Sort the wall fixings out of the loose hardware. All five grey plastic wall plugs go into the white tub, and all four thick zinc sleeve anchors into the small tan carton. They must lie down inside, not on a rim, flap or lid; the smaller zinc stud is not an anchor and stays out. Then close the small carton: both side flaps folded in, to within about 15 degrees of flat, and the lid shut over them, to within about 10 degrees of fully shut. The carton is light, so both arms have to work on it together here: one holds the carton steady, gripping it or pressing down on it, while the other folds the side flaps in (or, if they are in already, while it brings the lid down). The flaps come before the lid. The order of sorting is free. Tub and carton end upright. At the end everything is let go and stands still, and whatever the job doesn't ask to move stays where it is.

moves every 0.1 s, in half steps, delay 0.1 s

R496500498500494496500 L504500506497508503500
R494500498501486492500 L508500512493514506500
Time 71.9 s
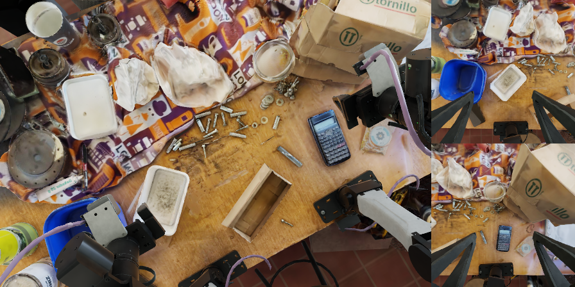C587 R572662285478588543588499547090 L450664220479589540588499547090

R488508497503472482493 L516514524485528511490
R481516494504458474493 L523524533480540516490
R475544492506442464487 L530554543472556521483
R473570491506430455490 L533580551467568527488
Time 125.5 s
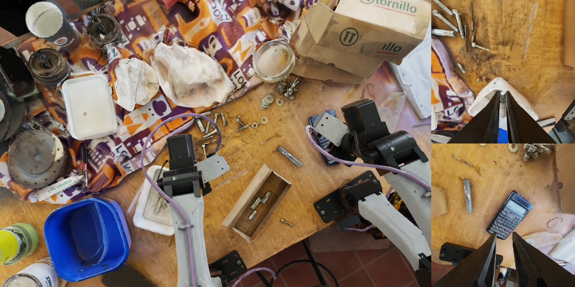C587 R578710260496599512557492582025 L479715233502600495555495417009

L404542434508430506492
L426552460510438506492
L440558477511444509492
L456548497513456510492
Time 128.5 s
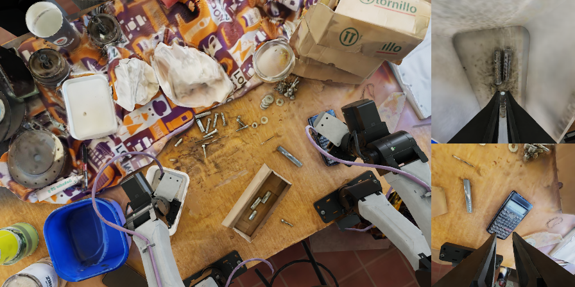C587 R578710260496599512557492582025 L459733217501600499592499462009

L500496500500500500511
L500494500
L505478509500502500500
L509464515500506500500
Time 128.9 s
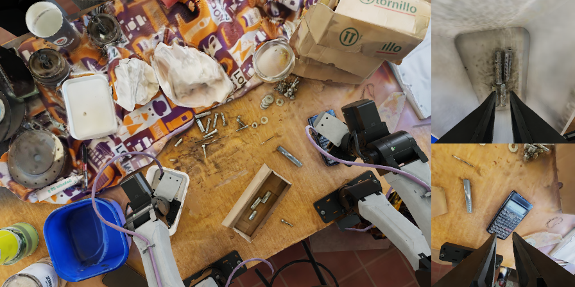C587 R578710260496599512557492582025 L459732217500600500592500462021

L518442534500514500500
L530428547498522499500
L546428576498536499500
L558434594496546498500
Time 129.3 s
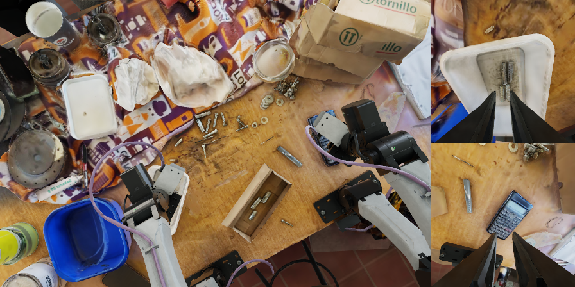C587 R578710260496599512557492582025 L460722226498600504589504455021

L571460614494556500500
L576486623491562501500
L576516629490566502500
L573534632491568505500
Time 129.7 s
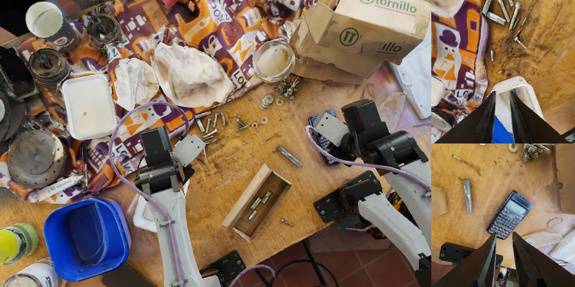C587 R578710260496599512557492582025 L471712249497599510572509431021

L564558627493566506500
L561574619494562508500
L549580596494554508500
L541576584495546507500
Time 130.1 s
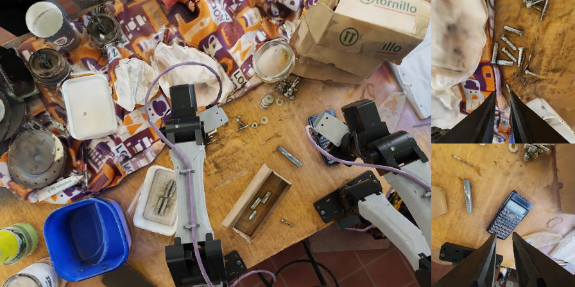C587 R578710260496599512557492582025 L482718272497599511545511411021

L526570556496534505500
L516568535497524503500
L508560512495514502500
L507554505496508500500
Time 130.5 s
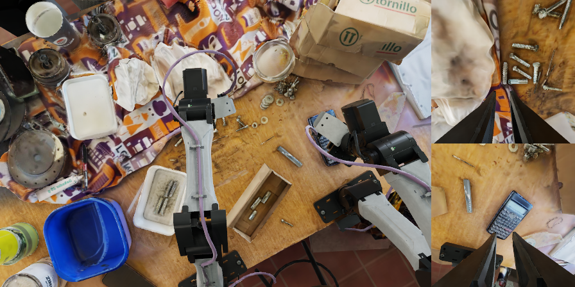C587 R578710260496599512557492582025 L486725281496599512530512405021

L506544500496506500500
L508540497496504500500
L508540492494504500500
L507540488491504501500
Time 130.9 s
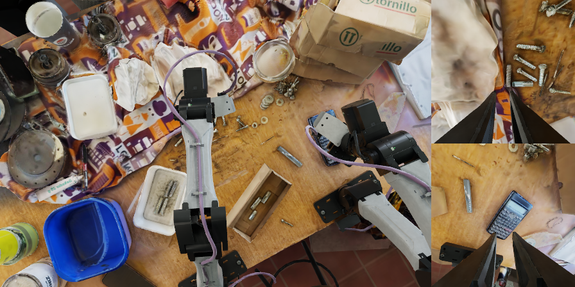C587 R578710260496599512557492582025 L485727283496599514529514405021

L509538489491504501500
L507538488489504500500
L507536488492502499500
L504526491494502500500
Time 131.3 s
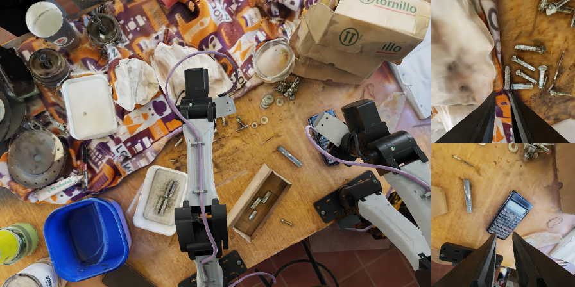C587 R578710260496599512557492582025 L486729283496599512528513405021

L502510494
hold
L501496503
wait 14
L500506504
L500516504500504500500
L500524504
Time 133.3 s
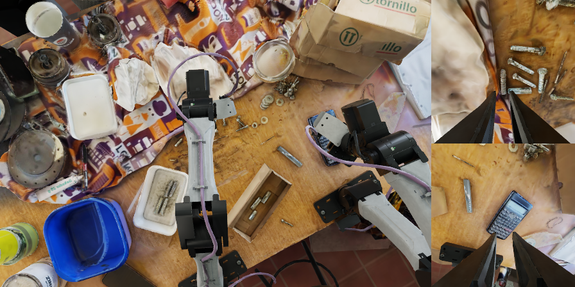C587 R578710260496599512557492582025 L486732282496599510527511404021

L501532503
L501536498
L500538494
L500536489
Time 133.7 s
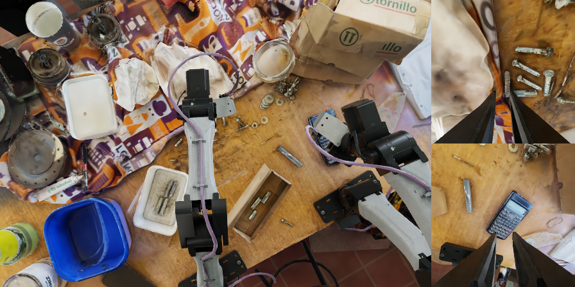C587 R578710260496599512557492582025 L486733283496599512525513404021

L500536489
L500532489
L500528489
L501526487494500500500
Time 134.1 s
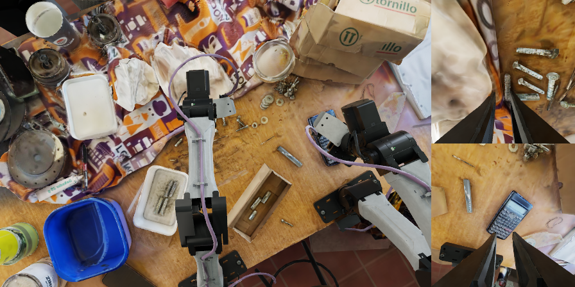C587 R578710260496599512557492582025 L486735283496599513525513404021

L501524487494500500500
L501524487494500500500
L501524487494500500500
L501522487494500500500
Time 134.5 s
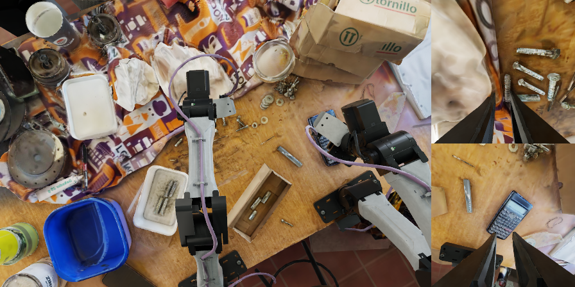C587 R578710260496599512557492582025 L486736283496599512525513404021

L501514492
L501504498
hold
hold
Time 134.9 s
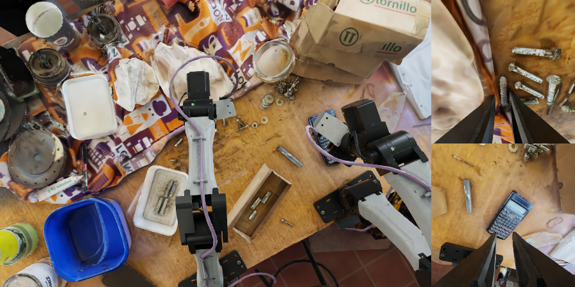C587 R578710260496599512557492582025 L486737282496599510525511404021

L501502498500500500494
L501502498500500500494
L501502498500500500492
L501502498500500500495
hold
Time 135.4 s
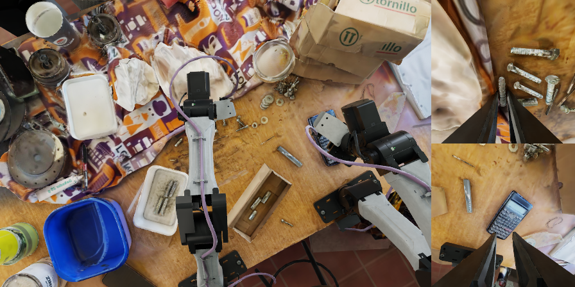C587 R578710260496599512557492582025 L487738282496599510525510404013

hold
hold
hold
L498502499500498500488
L500502500500500500488
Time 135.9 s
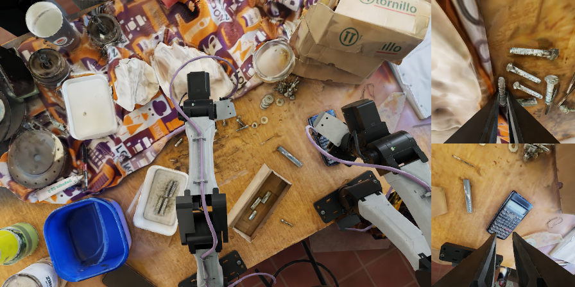C587 R578710260496599512557492582025 L487738282496599509525510404010

L500500500500500500492
L500500500500500500492
L500500500500500500492
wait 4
L500482500
L500462500
R484500502499504502500 L497436492500496500492
R465500505499506502500 L493410486501494498492
R434498512497512501500 L482396466503484497492
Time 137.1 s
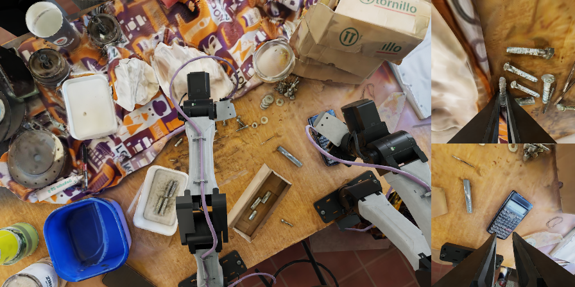C587 R578710260496599512557493582025 L487737280496600507525508404009

R408494522499518502500 L473382450506474496492
R374490536503528503500 L460376414507460494492
R352490542505538504500 L446384384502448494492
R332496545505544504500 L435404354499438493492
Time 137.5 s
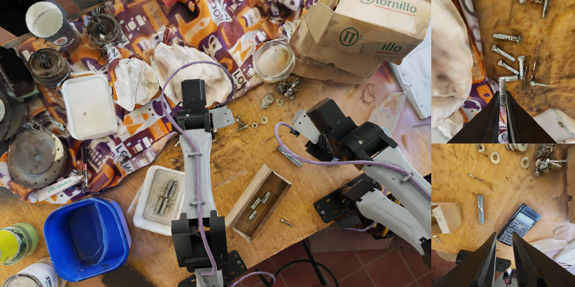C587 R563711261498600507559495581025 L484725270497600506536507407009

R320500546505550504500 L433418340499430493492
R318508546503550503500 L432448331499426493492
R319514544502550505500 L432470331499426493492
R323524539501550503500 L438502342500428496492
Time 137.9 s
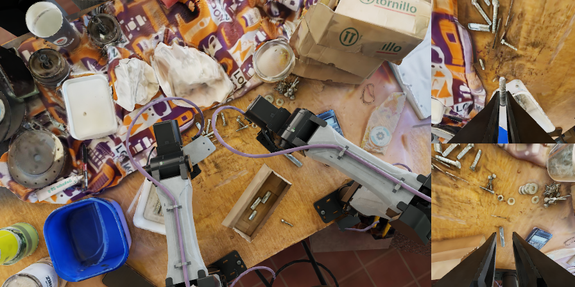C587 R533712268500600507571495570025 L473717243498600501565502424009

R328532534500548500500 L441524356502432496492
R341542529499544497500 L451542393504446500492
R356552522497540497500 L456552423506456500492
R390556515496536494500 L465546464509472504492
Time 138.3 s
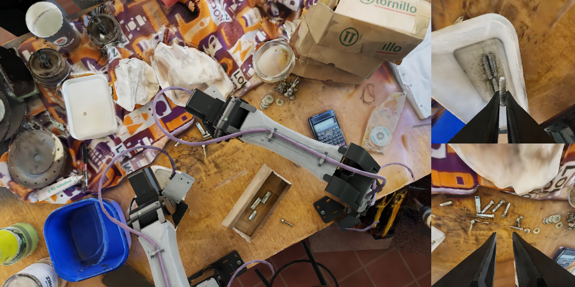C587 R502718275498600508584498554025 L465725216502600494586495450009

R412556509497530492500 L471538486513480505492
R451556499496522490500 L476520505514488508492
R476554494496516490500 L479512509510490506492
R499544491498510490500 L482500512508492506492
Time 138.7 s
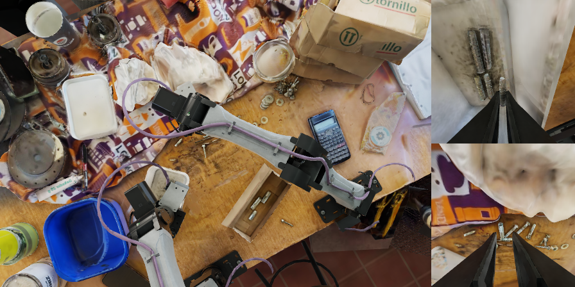C587 R486726278498600507590498543025 L463733210502600496591496458009

R503534493499506493500 L485494509507492503492
R502522494 L489492506506494502492
R500520494 L490492502504494502492
R502520494 L492490503
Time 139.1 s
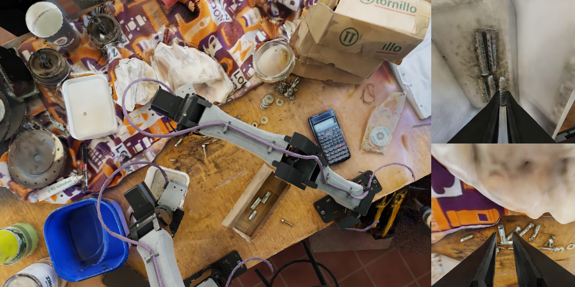C587 R486729278501600506591497540025 L461734211501600498591498459009

R502520494 L492490503
R502520494 L494490504
R502520494 L496490505
R502520494 L496490505
